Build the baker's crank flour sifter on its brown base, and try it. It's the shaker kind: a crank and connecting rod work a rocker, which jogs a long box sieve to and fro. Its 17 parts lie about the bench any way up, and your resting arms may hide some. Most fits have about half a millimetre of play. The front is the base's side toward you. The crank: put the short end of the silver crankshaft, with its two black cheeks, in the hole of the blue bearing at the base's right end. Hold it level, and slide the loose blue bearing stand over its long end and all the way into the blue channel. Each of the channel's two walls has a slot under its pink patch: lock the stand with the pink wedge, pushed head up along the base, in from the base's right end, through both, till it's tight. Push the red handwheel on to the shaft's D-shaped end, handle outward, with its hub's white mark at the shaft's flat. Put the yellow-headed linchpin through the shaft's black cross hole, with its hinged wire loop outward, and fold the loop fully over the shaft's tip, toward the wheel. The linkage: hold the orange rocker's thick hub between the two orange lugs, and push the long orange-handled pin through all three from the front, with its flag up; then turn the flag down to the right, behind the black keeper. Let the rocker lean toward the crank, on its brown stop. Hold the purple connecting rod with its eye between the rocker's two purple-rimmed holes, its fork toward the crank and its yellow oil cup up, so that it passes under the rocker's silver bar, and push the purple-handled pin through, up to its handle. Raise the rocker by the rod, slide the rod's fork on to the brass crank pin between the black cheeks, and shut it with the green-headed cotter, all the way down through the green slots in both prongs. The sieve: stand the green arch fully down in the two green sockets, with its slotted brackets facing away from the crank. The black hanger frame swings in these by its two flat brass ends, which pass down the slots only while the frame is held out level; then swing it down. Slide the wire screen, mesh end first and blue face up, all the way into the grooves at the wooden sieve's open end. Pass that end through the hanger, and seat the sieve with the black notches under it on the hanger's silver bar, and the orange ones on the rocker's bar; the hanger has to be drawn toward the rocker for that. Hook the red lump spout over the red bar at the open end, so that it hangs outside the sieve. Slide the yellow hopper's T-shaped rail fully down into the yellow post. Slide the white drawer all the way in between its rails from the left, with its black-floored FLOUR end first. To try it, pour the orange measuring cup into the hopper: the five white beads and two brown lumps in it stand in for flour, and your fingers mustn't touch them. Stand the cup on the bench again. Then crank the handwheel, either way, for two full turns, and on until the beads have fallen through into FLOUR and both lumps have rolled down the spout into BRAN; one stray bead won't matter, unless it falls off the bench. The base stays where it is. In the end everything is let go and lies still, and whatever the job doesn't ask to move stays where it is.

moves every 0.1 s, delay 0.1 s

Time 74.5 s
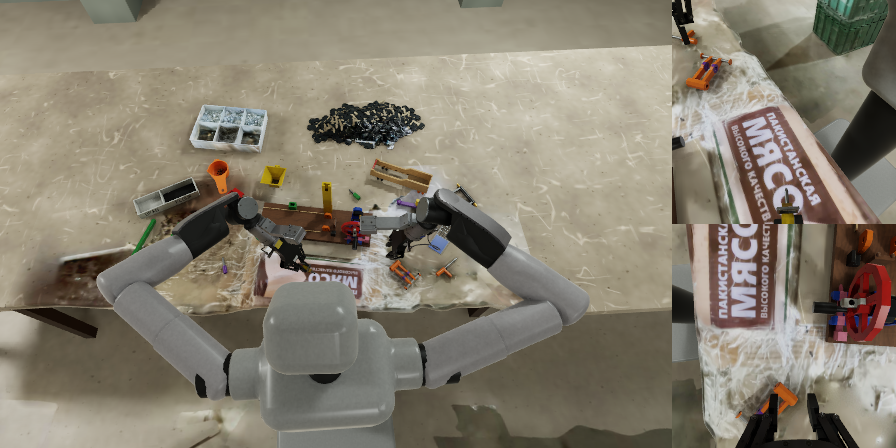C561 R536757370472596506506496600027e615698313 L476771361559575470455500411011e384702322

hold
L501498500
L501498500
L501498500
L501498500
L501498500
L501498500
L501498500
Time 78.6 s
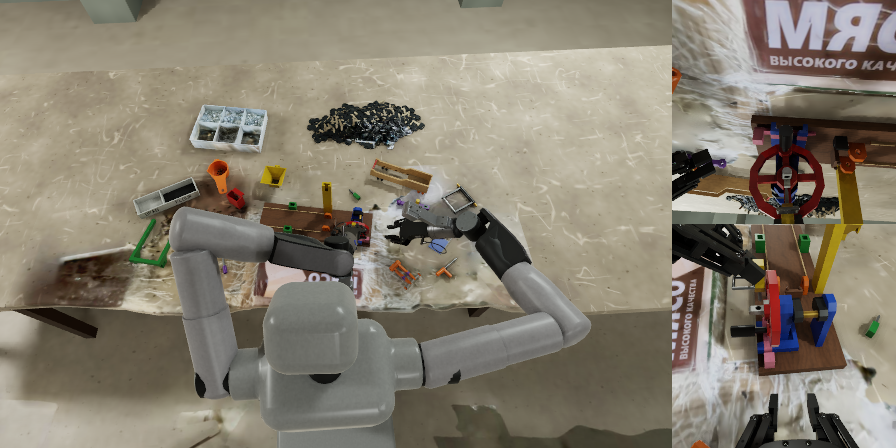C561 R538771392424560523524494597027e619710306 L512755388516570570401511512011e431667335

L500504499e499504503
L500501501
hold
hold
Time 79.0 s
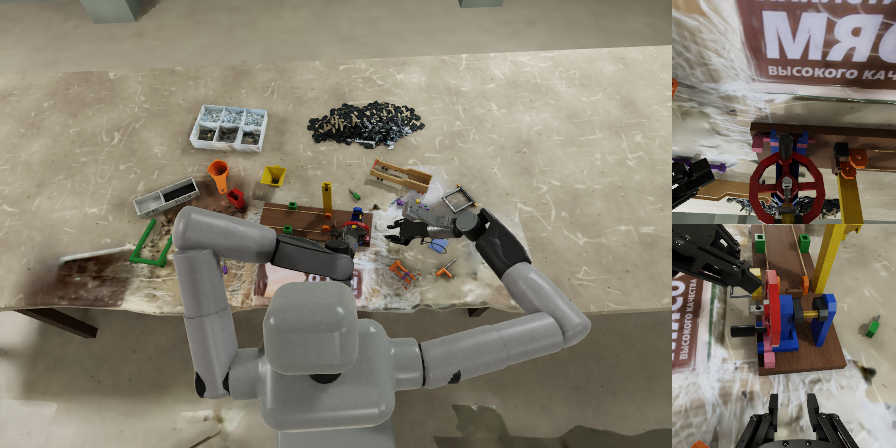C561 R538771392424560523524494597027e619710306 L512757388516569570401510512011e432668336

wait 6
L499500500
L499502500
L500504500
L500505499e497509506
L500505499e496510506
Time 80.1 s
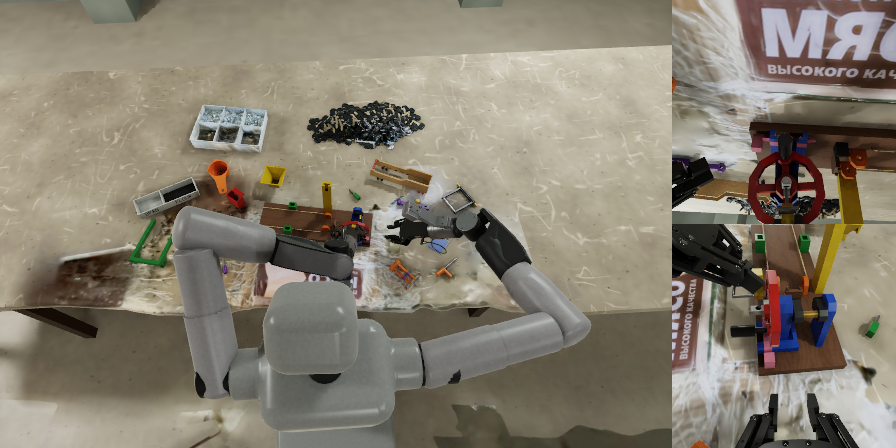C561 R538771392424560523524494597027e619710306 L512757388516569571401510512011e432668336

L501505498
L501507498
L500507498
L500507498
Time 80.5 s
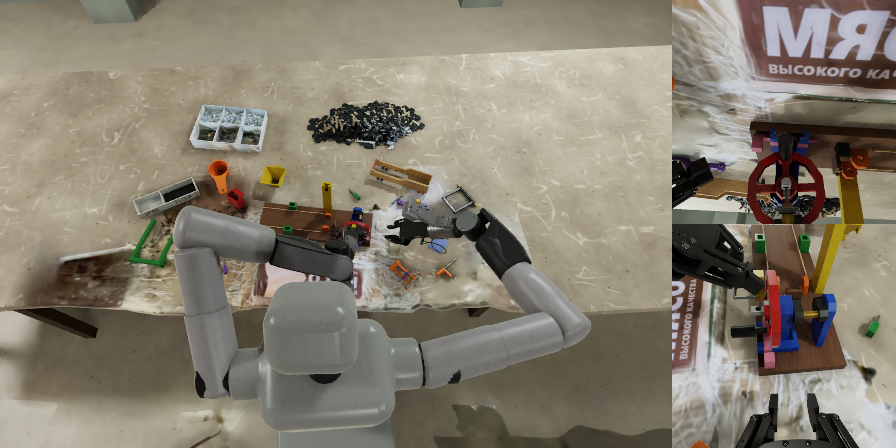C561 R538771392424560523524494597027e619710306 L512758389516568571401511512011e431671337

L499506498e498505503
L499506498e498505503
L499506498
L499506498
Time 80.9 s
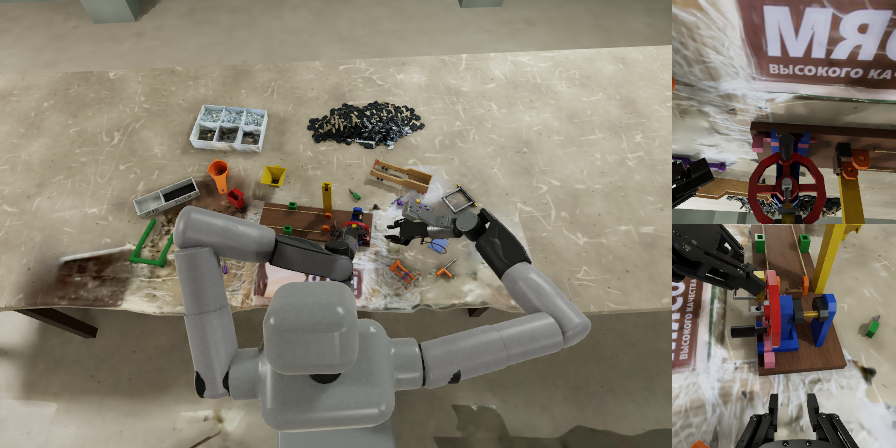C561 R538771392424560523524494597027e619710306 L512758389516568571401511512011e430671338

L499506497
L499506497
L499506497
L499506497
L499506497
L499506497
L499506497
L499506497
L499500497
L498495497
L499493499
L499496500
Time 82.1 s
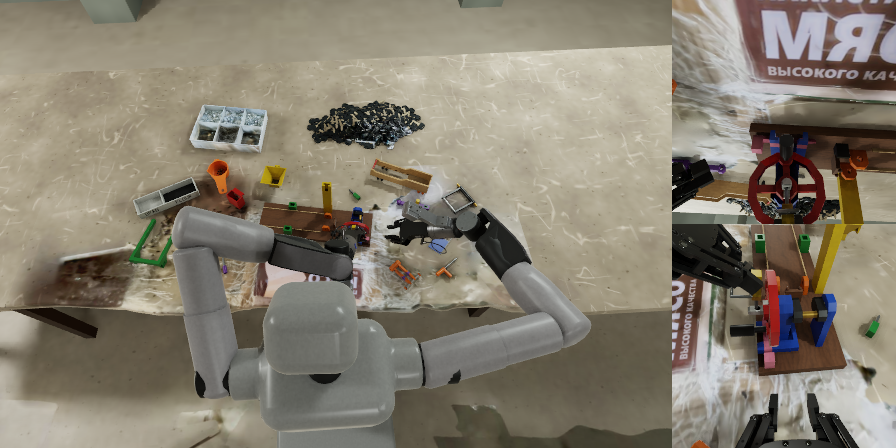C561 R538771392424560523524494597027e619710306 L512757388516569570401510512011e430671338

hold
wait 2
L500501499504499501490
L501501499507499502490
L502503498505500502490
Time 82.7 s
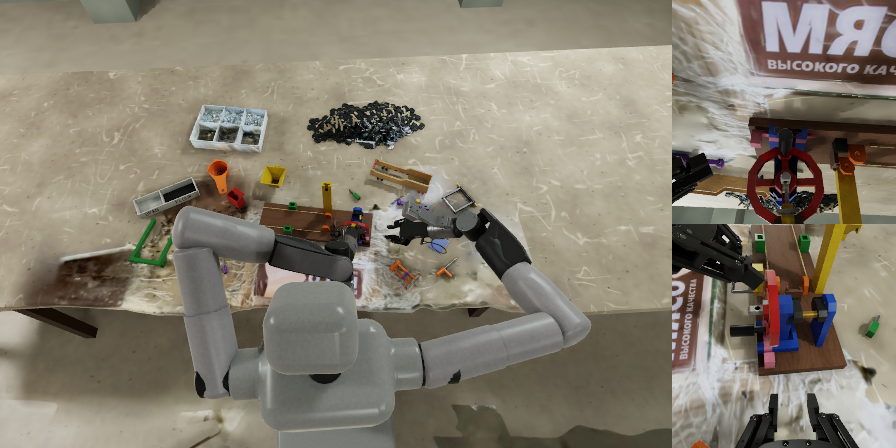C561 R538771392424560523524494597027e619710306 L512756388515567573401509511011e431671337

L500501499
hold
hold
hold
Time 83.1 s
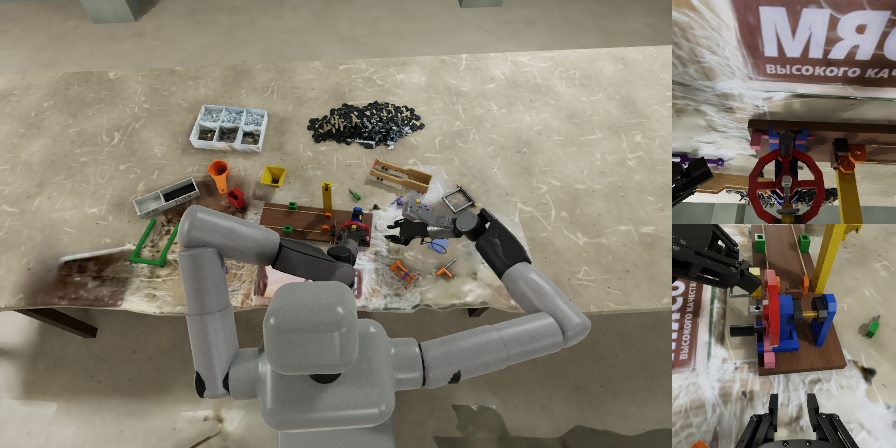C561 R538771392424560523524494597027e619710306 L512757388514565575401508512011e433670337

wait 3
L500501500
hold
L501503500
L501505500
L501505499
L501504499
L501505500
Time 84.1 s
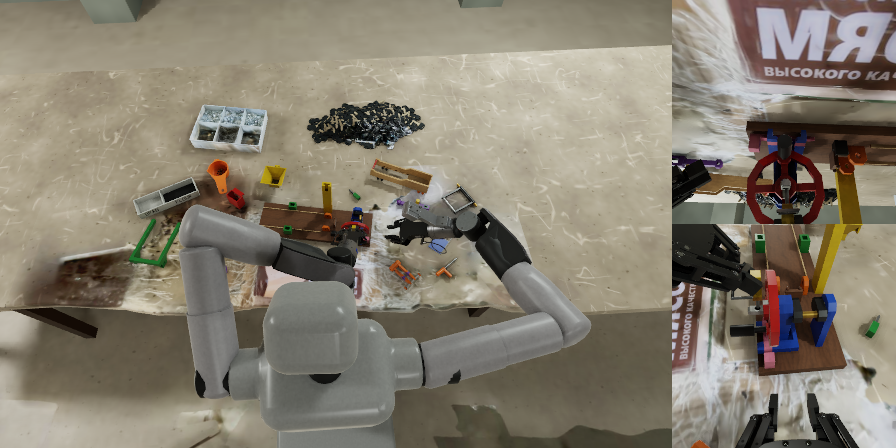C561 R538771392424560523524494597027e619710306 L512758388514564575401508512011e434671338

L501506500
L501505500
L501503500
hold
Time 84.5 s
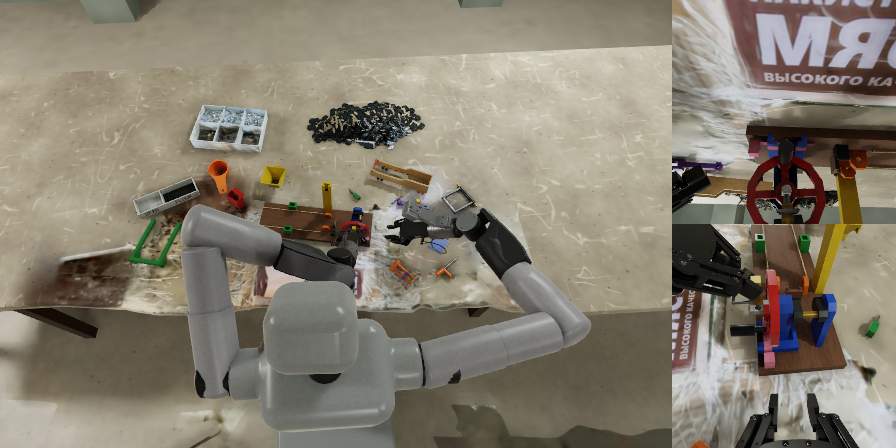C561 R538771392424560523524494597027e619710306 L512759388514564575401507512011e434671338

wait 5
L500501500
L501503500
L501504500
L500503500
L500503500
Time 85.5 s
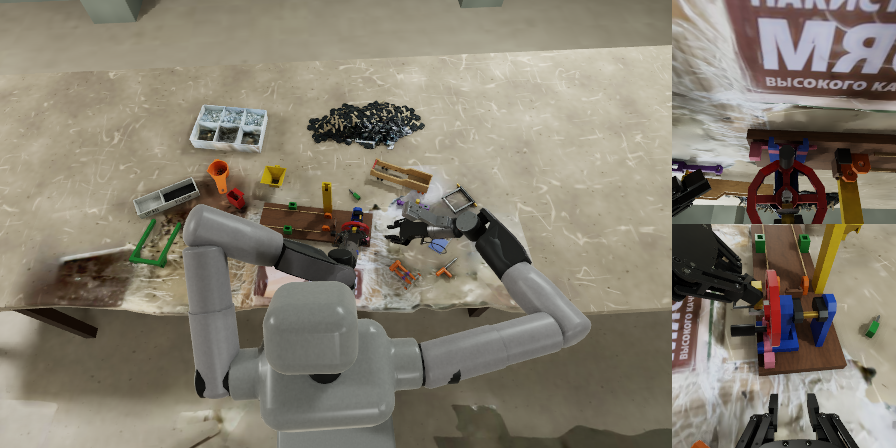C561 R538771392424560523524494597027e619710306 L512761388514565575401508512011e435672339

L500504499
L500504499
L500503499
L500502499e498505503
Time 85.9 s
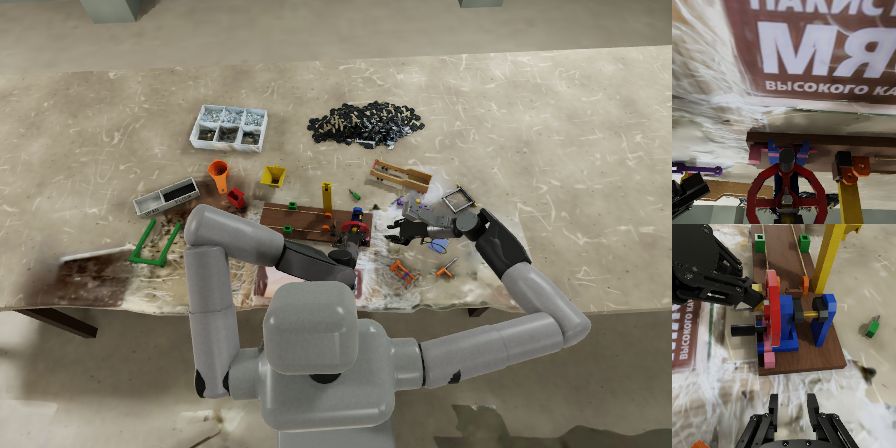C561 R538771392424560523524494597027e619710306 L512761388514564575401508511011e435672339

L500502499e498505503
L500502499
L500502499
L500502499
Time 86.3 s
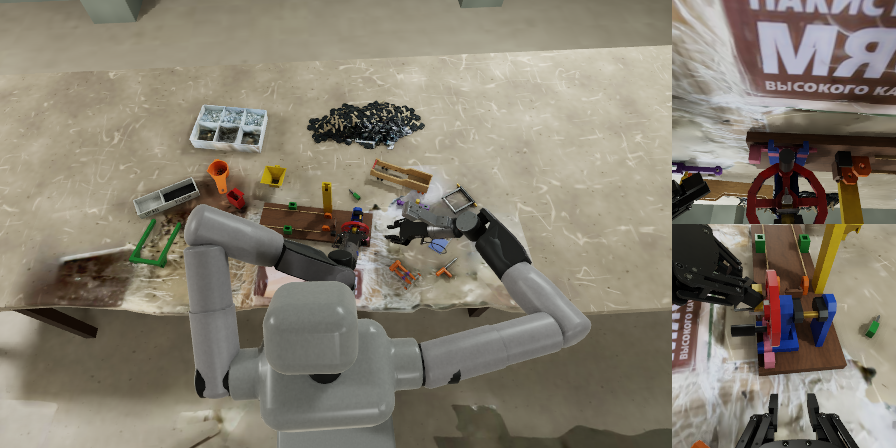C561 R538771392424560523524494597027e619710306 L512761388514564576401508512011e435673340

L500502499
L500502499
L500502499
L500502499
L500502499
L500502499
L500502499
L500501500499500500516
L501500500500500500516
L500499499500500500513
L500499498
L499495495
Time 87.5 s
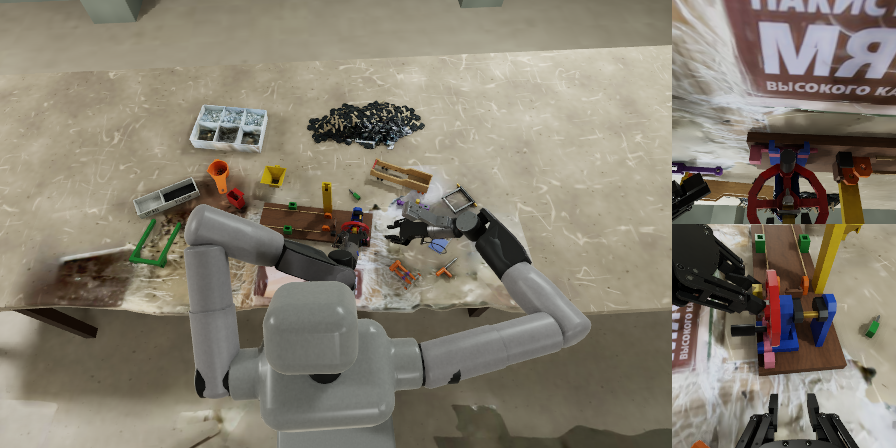C561 R538771392424560523524494597027e619710306 L512762388514564575401508512026e435673340

L498492492
L497489488
L497487486
L497485484
